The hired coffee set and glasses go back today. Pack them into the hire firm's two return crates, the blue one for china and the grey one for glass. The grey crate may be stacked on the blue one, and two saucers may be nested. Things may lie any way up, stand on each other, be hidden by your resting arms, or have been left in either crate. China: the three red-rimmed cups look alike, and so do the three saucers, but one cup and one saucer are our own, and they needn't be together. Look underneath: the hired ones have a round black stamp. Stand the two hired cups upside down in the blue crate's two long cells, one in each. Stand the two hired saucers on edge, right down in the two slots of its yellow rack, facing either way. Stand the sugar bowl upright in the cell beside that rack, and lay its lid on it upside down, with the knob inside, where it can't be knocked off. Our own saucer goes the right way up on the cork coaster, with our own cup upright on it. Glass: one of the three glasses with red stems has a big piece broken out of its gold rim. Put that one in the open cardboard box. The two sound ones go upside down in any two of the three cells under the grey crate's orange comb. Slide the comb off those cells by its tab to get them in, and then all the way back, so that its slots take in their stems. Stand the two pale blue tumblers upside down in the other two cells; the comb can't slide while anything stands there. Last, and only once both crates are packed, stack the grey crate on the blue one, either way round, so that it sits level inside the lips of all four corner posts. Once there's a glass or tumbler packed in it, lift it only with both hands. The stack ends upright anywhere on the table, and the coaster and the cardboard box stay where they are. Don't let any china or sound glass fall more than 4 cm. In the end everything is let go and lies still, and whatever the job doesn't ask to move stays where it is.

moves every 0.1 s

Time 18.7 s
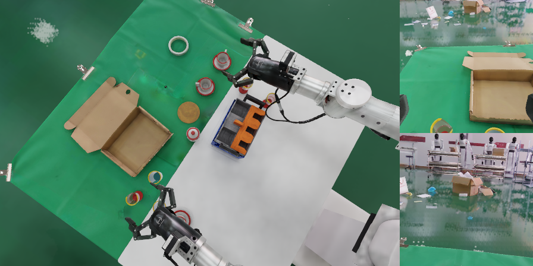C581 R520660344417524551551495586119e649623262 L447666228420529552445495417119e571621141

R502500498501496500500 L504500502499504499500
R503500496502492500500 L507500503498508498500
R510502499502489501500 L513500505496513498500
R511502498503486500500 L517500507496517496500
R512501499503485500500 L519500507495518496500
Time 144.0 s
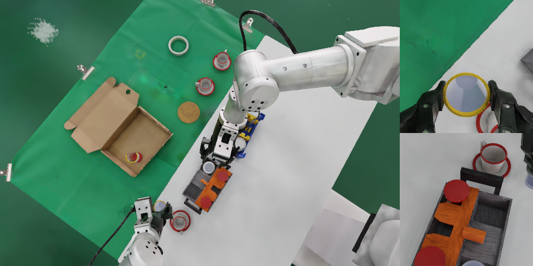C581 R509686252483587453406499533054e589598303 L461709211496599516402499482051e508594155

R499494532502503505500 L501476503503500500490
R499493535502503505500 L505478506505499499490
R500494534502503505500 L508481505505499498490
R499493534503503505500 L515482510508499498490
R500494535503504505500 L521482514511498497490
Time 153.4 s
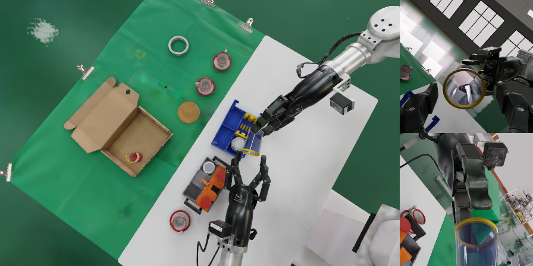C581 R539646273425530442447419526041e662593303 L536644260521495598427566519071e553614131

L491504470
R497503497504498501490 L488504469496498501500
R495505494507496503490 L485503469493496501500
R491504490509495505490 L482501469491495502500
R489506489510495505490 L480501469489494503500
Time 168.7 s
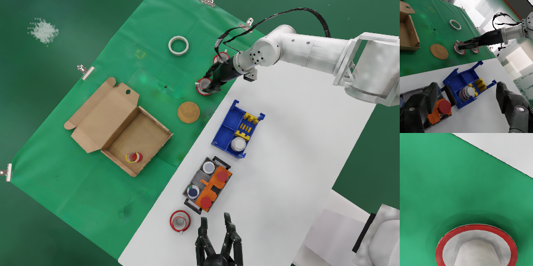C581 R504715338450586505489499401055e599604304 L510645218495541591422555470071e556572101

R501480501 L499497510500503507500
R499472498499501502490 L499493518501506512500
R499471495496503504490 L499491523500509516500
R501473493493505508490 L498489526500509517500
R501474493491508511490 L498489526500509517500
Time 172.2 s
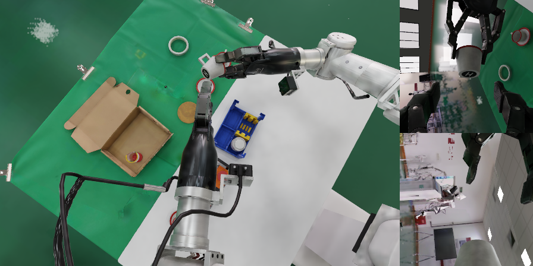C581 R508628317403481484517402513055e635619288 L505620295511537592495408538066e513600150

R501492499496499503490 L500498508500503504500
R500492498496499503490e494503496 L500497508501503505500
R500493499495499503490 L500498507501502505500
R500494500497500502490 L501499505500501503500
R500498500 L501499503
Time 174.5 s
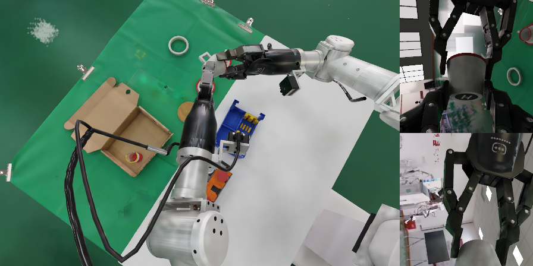C581 R508625316404476485521404520055e634620287 L507625311514537592504407537043e512603167

L499500500500500500486
L500499500500500500486
L499500500500500500486
R500500500500500500523
R500500500500500500523
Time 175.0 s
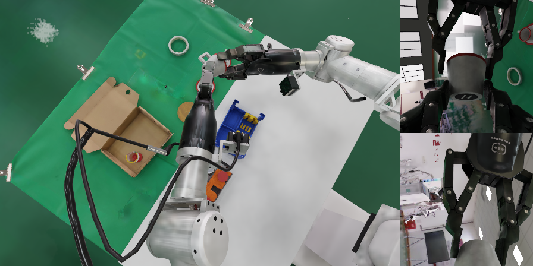C581 R508625316404476485521404520065e634620287 L507625311514537592504407537043e512603167

R500500500500500500518
R500500500500500500505
hold
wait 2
R509502502
R519505503
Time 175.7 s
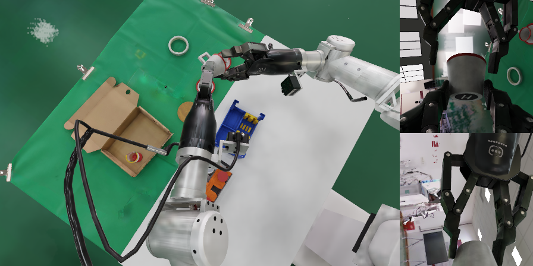C581 R509625316404476484521404520076e634620287 L507625311514537592504407537043e512603167

R526509506
R528511507
R524515510500503495500 L503505499500502504490
R520520511500505490500 L505511498499503507490
R515522510501507487500 L510522495497505511490
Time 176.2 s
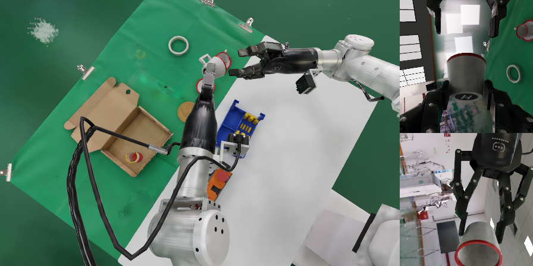C581 R521632321402485490513403519076e645617285 L508628311514539591512408537043e513604166

R511525511501509485500 L513527494497508514490
R510526510501509485500 L514530493497508515490
R510525510501508484500 L513531493496508516490
R509524510501508485500 L515530493496509516490
R508522509501508486500 L514529493497509515490
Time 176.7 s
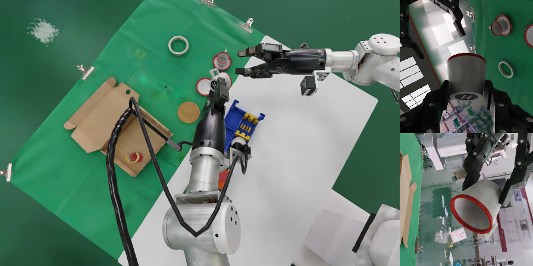C581 R526646328401513507489402518076e661611281 L513642307514548586545419538043e514605166

R507518506500506489500 L515530494497510515490
R504512502501503492500 L515530494497510515490
R502507500500501496500 L514530494497510514490
R501502498 L514530494497511514490
L513530495497511514490
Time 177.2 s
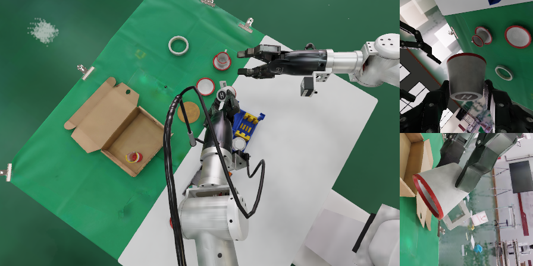C581 R527650330403522512481404519076e665608282 L519657305516556581572437530043e515606166

L513530494497511514490
L514530494497511514490
L514530494497511514490
L514530494497512513490
L514530494497513513490
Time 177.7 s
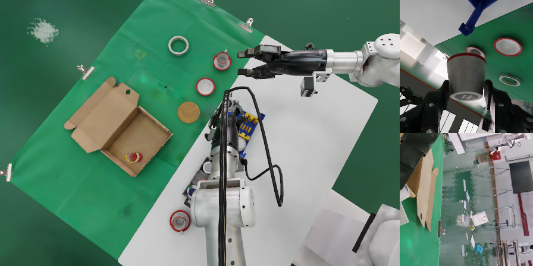C581 R527650330403522511481404519076e665607282 L525672302516564575591461514043e516607169

L512530494497512513490
L513529495498512513490
L513529494498513513490
L514530493497513512490
L513530494497513512490
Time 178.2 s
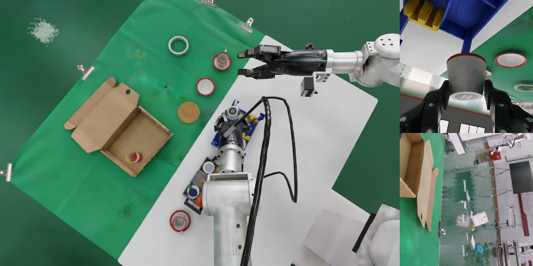C581 R527650330403522511481404519076e665607282 L530685299517571569598482495043e517608172

L512528495497513512490
L507518496498508507490e512510506
L506515497499506504490e514512503
L506517498499505504490
L506518497498504504490
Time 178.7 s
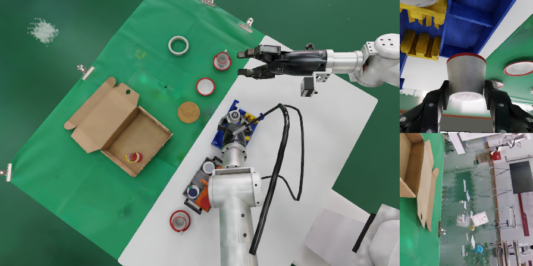C581 R527650330403522511481404519076e665607282 L534696298517576563598497478043e521612176

L505514498499504503490
L503508498499503502490
L501507498e510508499
L501507500e512509499
L502509499
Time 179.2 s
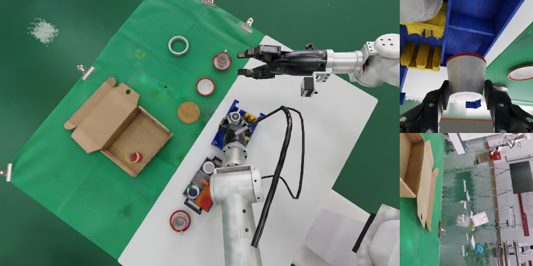C581 R527650330403522511481404519076e665607282 L535700297517577562597499475043e524614177

L501509499
L501508499
L502508499
L502505499
L502502499
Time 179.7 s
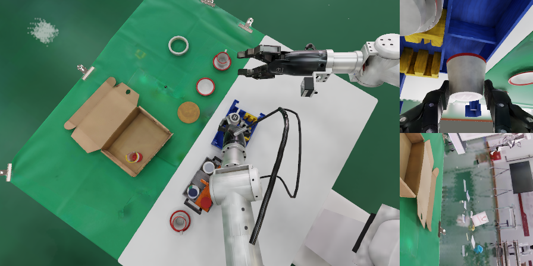C581 R527650330403522511481404519076e665607282 L534703297517577562597499475043e525615178

hold
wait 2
L500505499
L500509499499499501490
L500510499
L503507501
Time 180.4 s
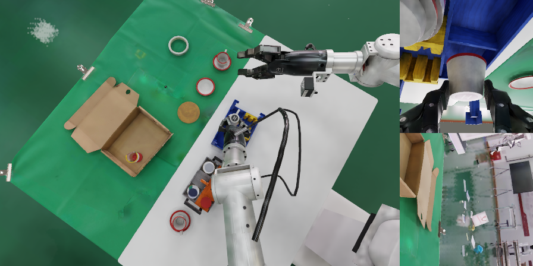C581 R527650330403522511481404519076e665607282 L535706297515577562597500476043e526615179

L500506500
L500506499
L500508500
L501510500
L500509499
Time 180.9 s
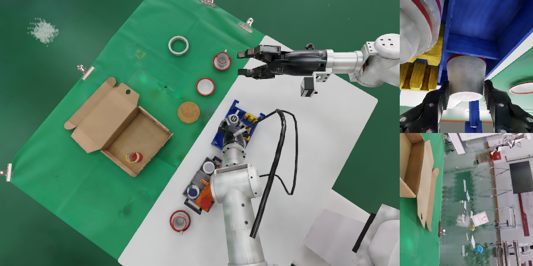C581 R527650330403522511481404519076e665607282 L534709297515577562597500476043e527616180

L500508499
L500508500e507504503
L501508500e508504503
L500506500
L500503500
